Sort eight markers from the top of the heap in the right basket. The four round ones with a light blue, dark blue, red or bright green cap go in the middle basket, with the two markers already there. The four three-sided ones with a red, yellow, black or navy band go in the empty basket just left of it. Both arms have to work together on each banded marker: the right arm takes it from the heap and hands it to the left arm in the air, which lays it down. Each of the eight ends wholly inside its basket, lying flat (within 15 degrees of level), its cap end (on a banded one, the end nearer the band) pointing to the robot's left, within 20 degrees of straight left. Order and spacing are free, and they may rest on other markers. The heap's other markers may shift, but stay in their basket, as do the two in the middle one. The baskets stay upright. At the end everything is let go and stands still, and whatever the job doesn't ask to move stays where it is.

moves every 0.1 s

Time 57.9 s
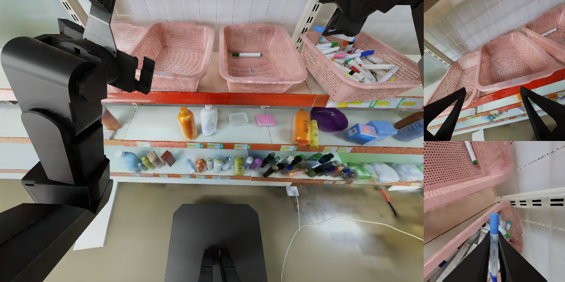C561 R591550378498576565535440572012e620536281 L452542328501537593590540484099e409586258

R463502495499492497490
R458506492498492496490
R455505492499491496490
R453507492498490496490
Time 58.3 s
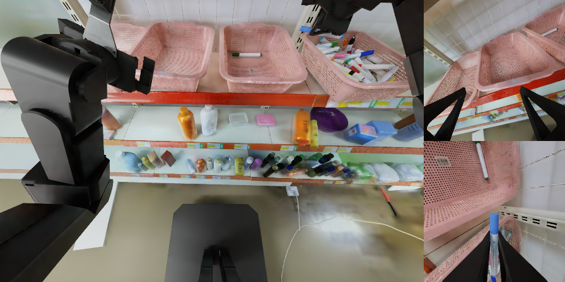C561 R578549375497577564525439575012e617536284 L452542328501537593590540484099e409586258

R456509491497491496490
R457509492498491496490
R457509492498491496490
R457510491496492497490e487493513
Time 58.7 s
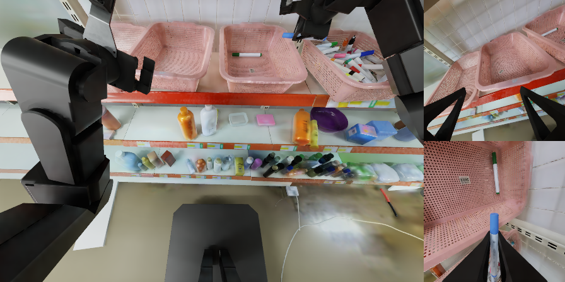C561 R564552372495580560514441579012e612537288 L452542328501537593590540484099e409586258

R457510492496492498490e487489513
R462509494496492496490
R460513494494492498490
R459517494493493499490
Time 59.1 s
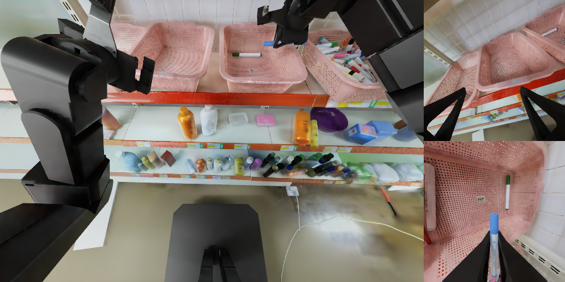C561 R550556369492584554504446584012e607534293 L453542328501537593590540484099e409586258

R465523496491495501490e482491514
R472527499489496503490e484488513
R482525501489497500490
R484527502489499502490
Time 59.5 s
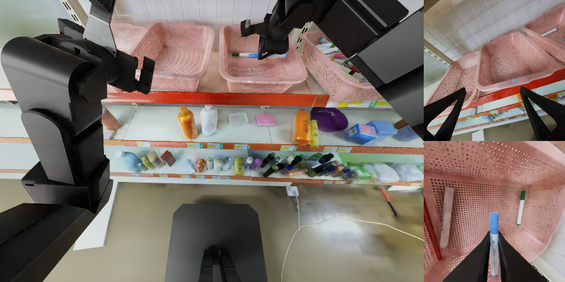C561 R541564368487589543501457590012e602532297 L453542328501537593590540484099e409586258

R486526503490500503490
R491525502491501503490e489498506
R494524501492501502490e492497505
R498516502495500500490
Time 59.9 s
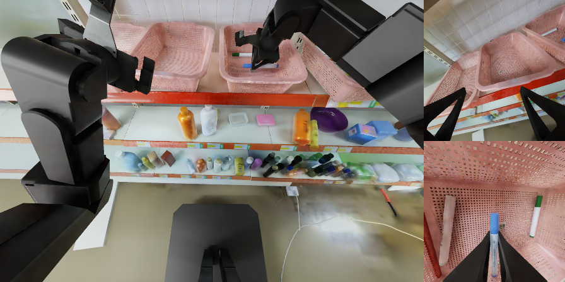C561 R538573368483593532502468595012e598531299 L453542328501537593590540484099e409586258

R495508503
R494508502
R493510500498500501490
R495513500
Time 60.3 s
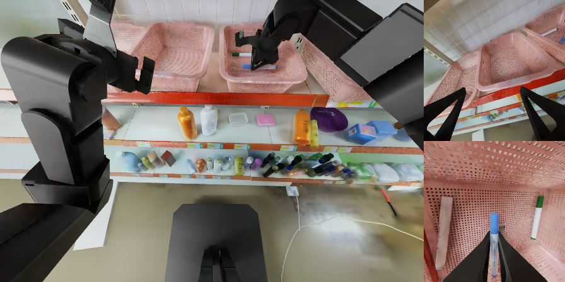C561 R538574369482593531503469595012e597531299 L453542328501537593590540484099e409586258

R495515499
R495515499
R495515498
R495515497497499500514
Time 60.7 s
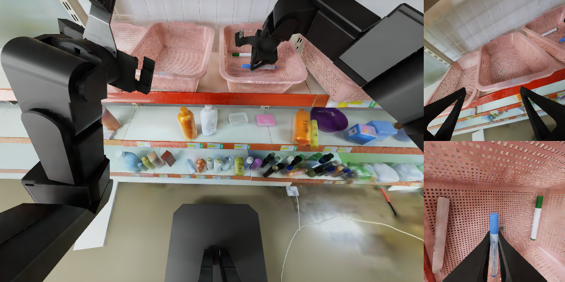C561 R537575370482593532503468595012e597531300 L453542328501537593590540484099e409586258

R495515496497499500513
R496514497497500499511
R495514496
R494513496
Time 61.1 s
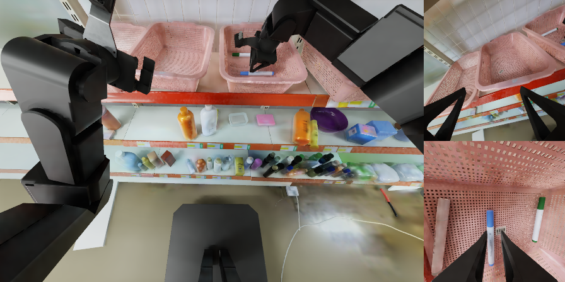C561 R536576369481593530502470595024e596532300 L453542328501537593590540484099e409586258

R496511496
R500506499
R501502500
hold
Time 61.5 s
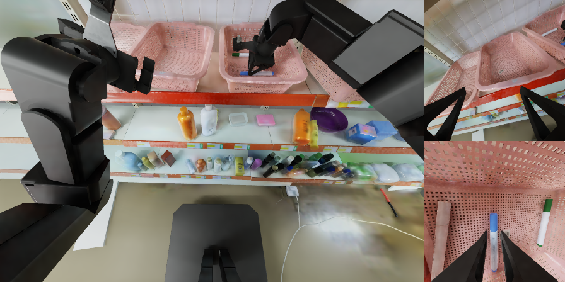C561 R536578369481594529502471596024e596533300 L453542328501537593590540484099e409586258

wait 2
R503482496504500500500
R507464492507501500500
R514450487513501500500
R527444490520504499500
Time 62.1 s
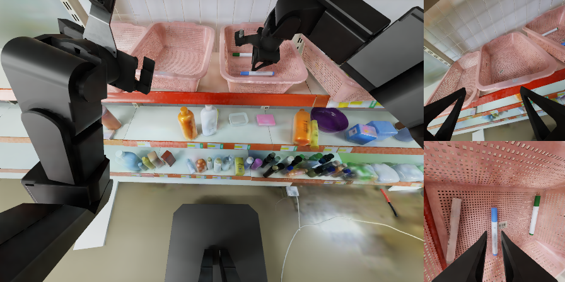C561 R539569365485591539505462592024e602532297 L452542328500537593590540484099e409586258

R533451491518503497500
R532464491513502496500e533478480
R533470495512503495500e529476481
R527474497509502495500
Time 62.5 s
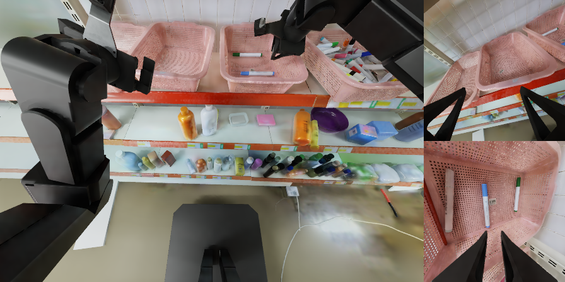C561 R551559362493584553506447585024e614527289 L453542328501537593590540484099e409586258

R527479498506502496500
R533483499506502494500
R541480500507504493500
R533481500506504496500e518480484
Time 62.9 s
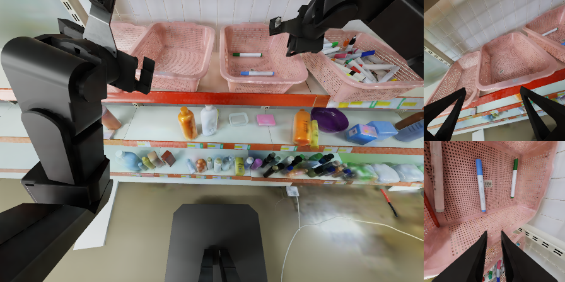C561 R562556362500582558505442582024e619525284 L453542328501537593590540484099e409586258

R530482500505503496500e516479485
R535483500505502493500
R543485501505504493500
R533487500504504496500
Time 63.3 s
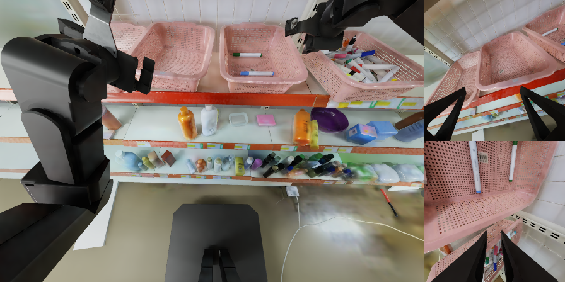C561 R574554362509579561503439579024e624520279 L453542328501537593590540484099e409586258

R531487500503503496500
R535486501504503494500
R545486502504505493500
R535487501503505496500
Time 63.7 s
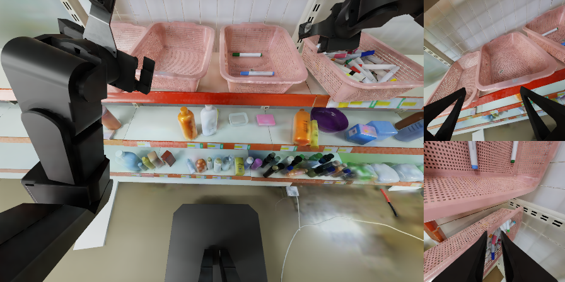C561 R584554361516577562499437578024e627519276 L452542328501537593590540484099e409586258

R534488502503505496500
R537489502503504494500
R547489501502506494500
R537489501502506496500
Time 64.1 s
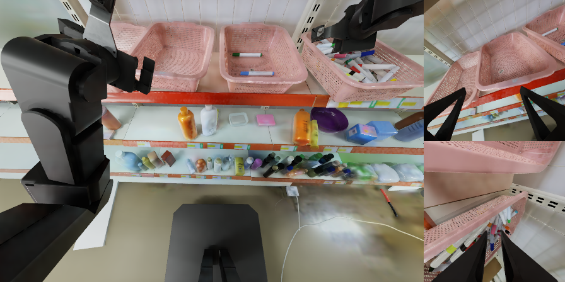C561 R597554362525574562498437577024e630518272 L453542328501537593590540484099e409586258

R535489502502506496500
R537492504502505494500
R544492503502506494500
R537491500502506496500
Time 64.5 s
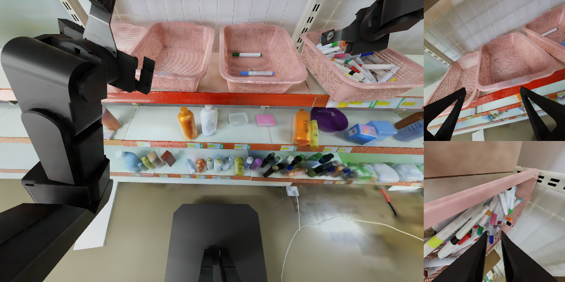C561 R608555363534572561496437577024e631517270 L452542328501537593590540484099e409586258

R531492501501505496500
R526494503501504496500
R525495502501505497500
R521494502501504498500
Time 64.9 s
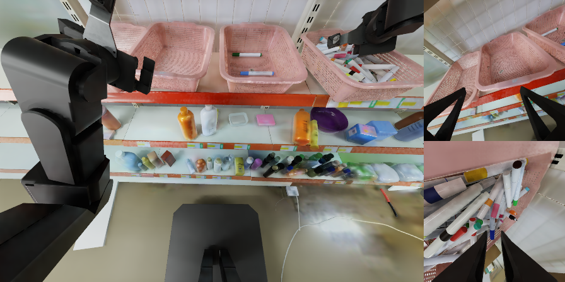C561 R616556364540571559496437578024e632517269 L452542328501537593590540484099e409586258

R519493501500503498500
R518492501501503498500
R515490502502503499500
R514491501501503499500
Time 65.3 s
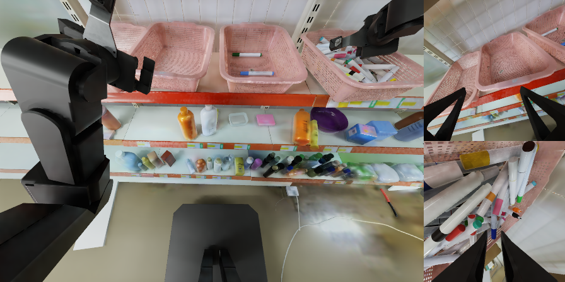C561 R620558364543571557496439579024e632517269 L452542328501537593590540484099e409586258

R514491501501503499500
R513491502502503499500
R510489502502502499500
R507490501
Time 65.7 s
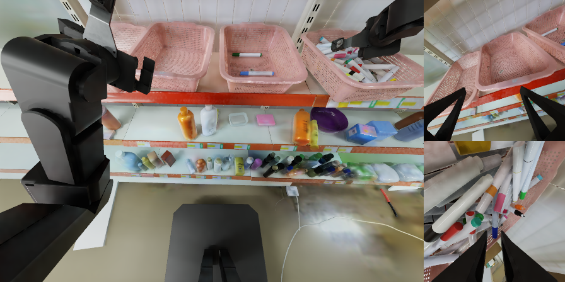C561 R623558364545570555497440580024e632517269 L452542328501537593590540484099e409586258

R506489501
R506488501
R505488501
R505488502
R504492501
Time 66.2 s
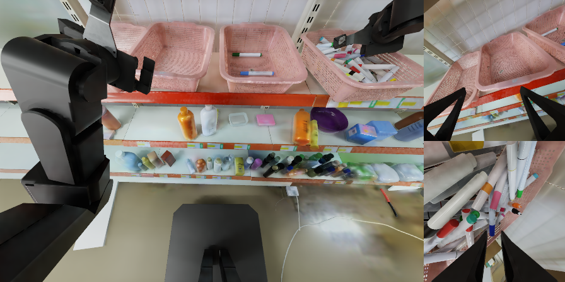C561 R623556364545570556497438579024e632516269 L452542328501537593590540484099e409586258

R504496500
R504498499
R503498499
R502499499
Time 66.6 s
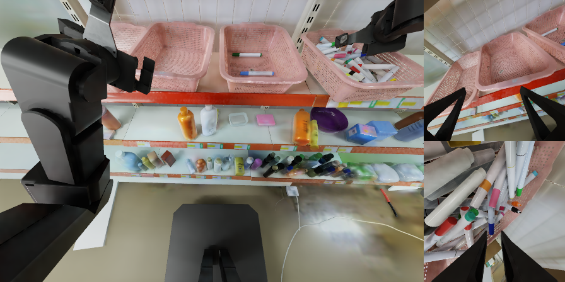C561 R624556364545569556497438579024e632516269 L452542328501537593590540484099e409586258

hold
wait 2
R507503502495501503500
R515506503490503506500
R517510509490506506500
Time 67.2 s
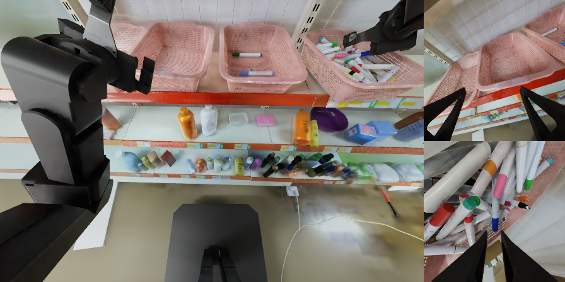C561 R630557363544576548502445584024e631514270 L453542328501537593590540484099e409586258

R505517514491505505500
R499521514494502502500
R501518512
R500511505
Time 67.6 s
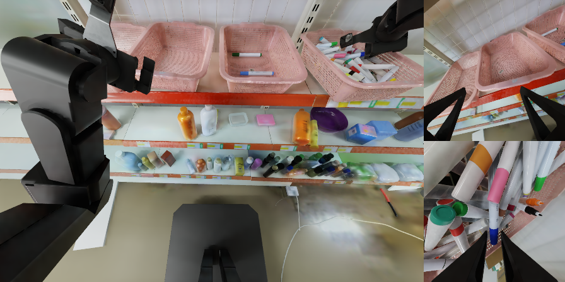C561 R633562367543580542507450587024e627513276 L452542328501537593590540484099e409586258

R497507502
R492506503
R493506502
R493506502499499501476
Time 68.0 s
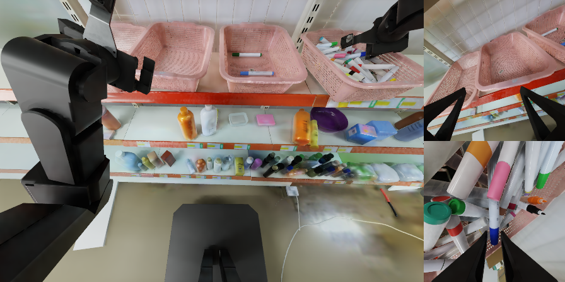C561 R633562367543580542507450587018e627513276 L452542328501537593590540484099e409586258

R492506503499499501476
R493505502499499500488
R495503501499499500488
R497503500499499501489
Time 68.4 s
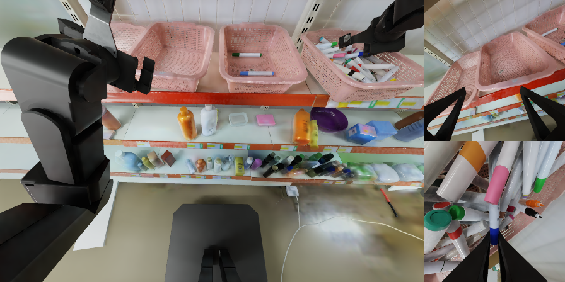C561 R632562368543580542507451587012e627513276 L452542328501537593590540484099e409586258

R506497497503498500490
R514491494506497500490
R522479485510496500490
R529469480514496501490
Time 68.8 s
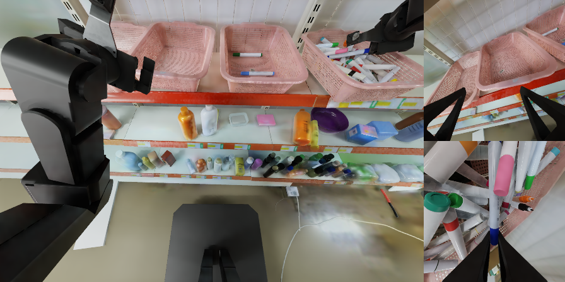C561 R635558367538576553503442582012e631513270 L452542328500537593590540484099e409586258

R510463478514500504490
R489461480514505508490
R474474486511508509490
R475492485505511509490
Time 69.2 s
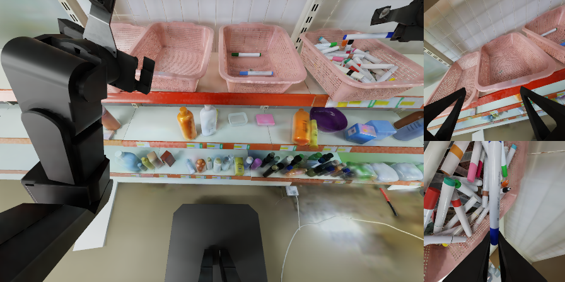C561 R631547360537570560519431569012e637513260 L453542328501537593590540484099e409586258

R487501490501507505490
R492499491501507504490
R492498490502511506490
R488500491502508505490e501510497
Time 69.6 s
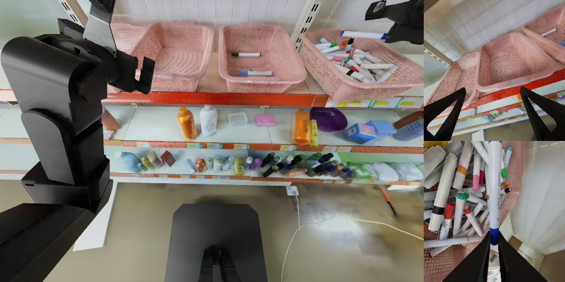C561 R627547357541572556533431564012e637515259 L452542328501537593590540484099e409586258

R492501493501504503490
R493501495501503503490
R493499495501505503490
R491500495501505503490
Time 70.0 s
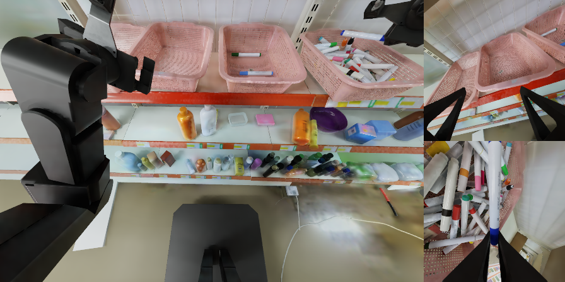C561 R626547355543573553541432560012e637517259 L452542328501537593590540484099e409586258

R490501496501504503490
R488502496500503504490e500496501
R490501497500503504490e500494500
R496498497
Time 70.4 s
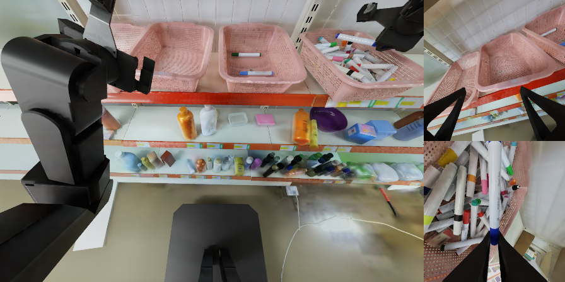C561 R622550354543575550548434558012e637517260 L452542328501537593590540484099e409586258

R499491500
R500491500
R500492500
R500492500
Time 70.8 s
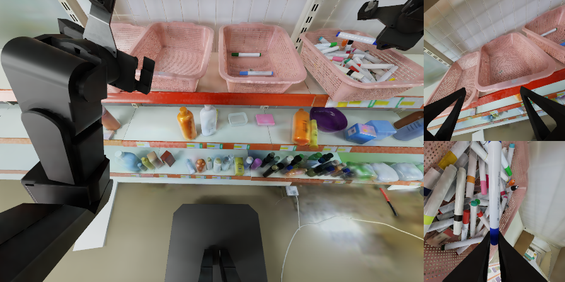C561 R622549354543575550548434558012e637517260 L452542328501537593590540484099e409586258

R500494499
R500497499
R500498500
R501498500
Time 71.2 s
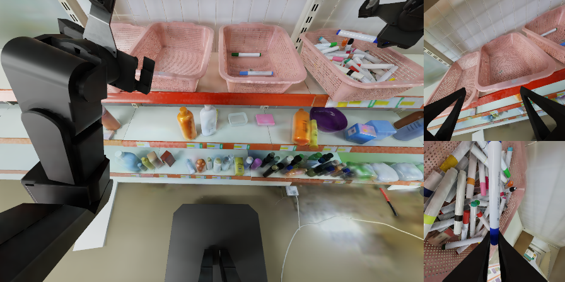C561 R621548354542575551548434558012e637517260 L452542328501537593590540484099e409586258

hold
hold
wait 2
R496502500501501506490
R492504501502502513490
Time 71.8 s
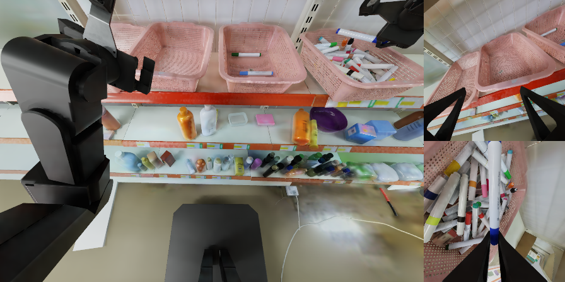C561 R619548354538577551552436557012e637517260 L452542328501537593590540484099e409586258

R491507501501503516490
R491509500501503518490
R492515500500504519490
R495516499499504519490e503502494
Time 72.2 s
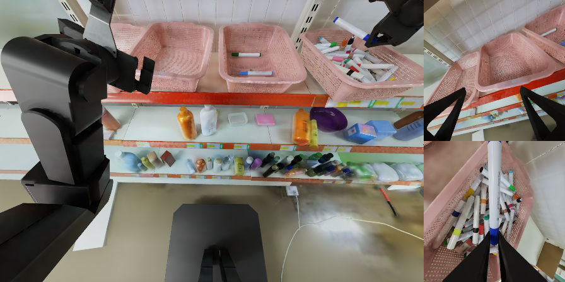C561 R612548355516583554569452554012e638518259 L452542328501537593590540484099e409586258

R495514500500504519490e503501493
R498514499499505517490
R493512501500505518490
R491515501500505518490
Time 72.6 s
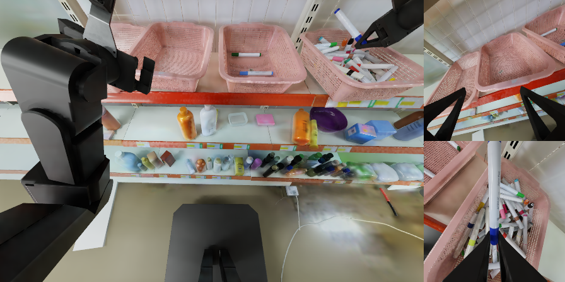C561 R606550357495583556582472549012e638519258 L452542328501537593590540484099e409586258

R489514502500506518490
R488511503500507518490
R484509504500506518490
R480510505500506518490
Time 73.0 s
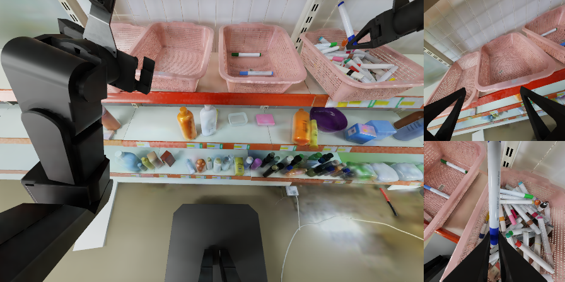C561 R603551358481579558591492540012e638522257 L452542328501537593590540484099e409586258

R476509506501506518490
R469509507501505518490
R466507508500505517490
R466506509500506517490
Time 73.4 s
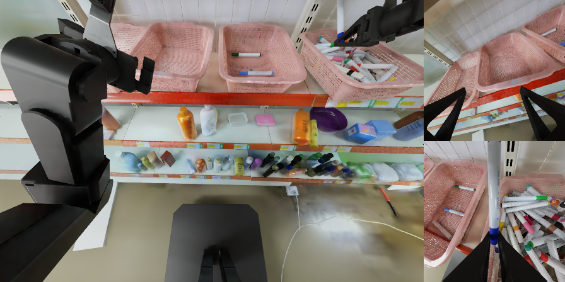C561 R593551363468569565594519528012e637527259 L452542328501537593590540484099e409586258

R466504509501507517490
R466506508500507517490
R465505508500507517490e487529514
R464504509501507517490e484531515
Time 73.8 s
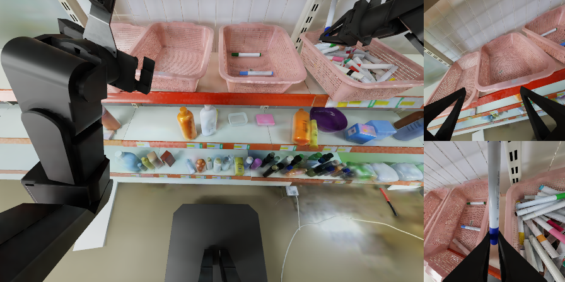C561 R583549368462559571590541515012e633534264 L452542328501537593590540484099e409586258

R462504509501507518490
R465504509500507518490
R466502509501507518490
R467504509501508518490
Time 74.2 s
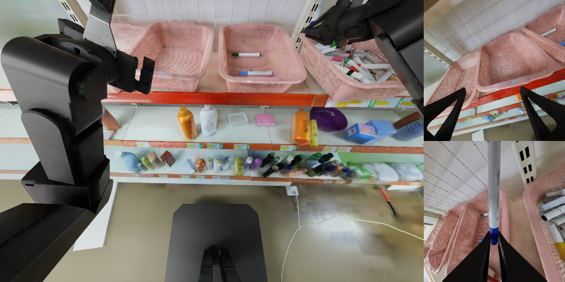C561 R571547373459546579578562505012e626544271 L452542328501537593590540484099e409586258

R466506508500507518490
R466505508500507518490
R467505509499509518490
R466506509498509518490
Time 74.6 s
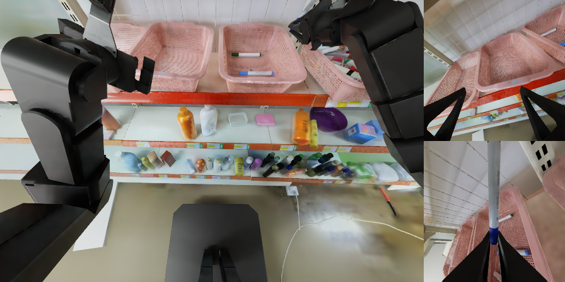C561 R560546378461535585561579496012e615555277 L452542328501537593590540484099e409586258

R465509509497510517490
R466512509495511516490e451536516
R467517509492511514490e447531517
R469520511490513512490
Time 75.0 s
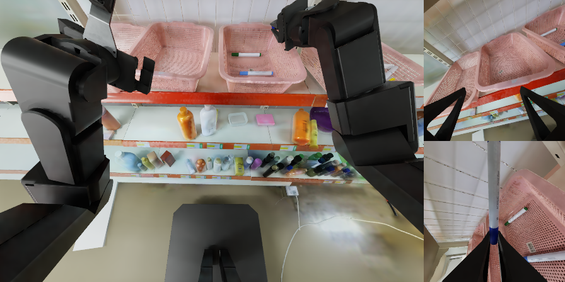C561 R548547382468532589545588484012e599564284 L453542328501537593590540484099e409586258

R476524512486513508490
R480525512484513506490
R484520513485512504490
R483515512485511503490
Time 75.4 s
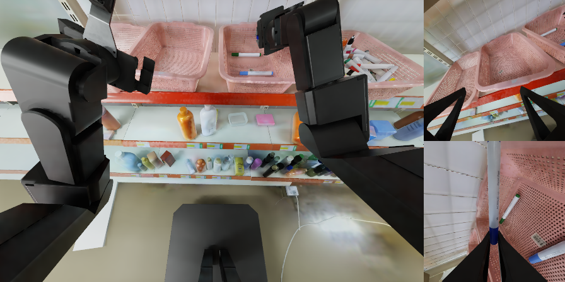C561 R539557386483551584531584456012e579567292 L453542328501537593590540484099e409586258

R487520511483511501490
R486523510482510501490
R487525510481510500490
R486526509481510500490
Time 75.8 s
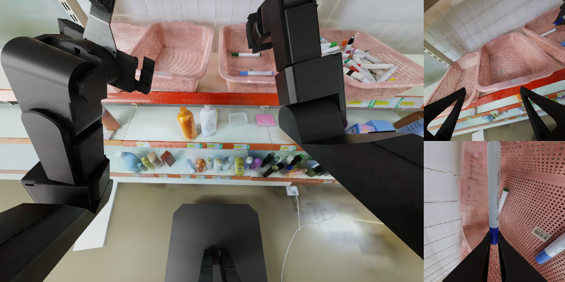C561 R535564390495569572523571434012e565561299 L453542328501537593590540484099e409586258

R486525507482509500490
R486524505484507501490
R490522503486506500490
R494520501490504500490
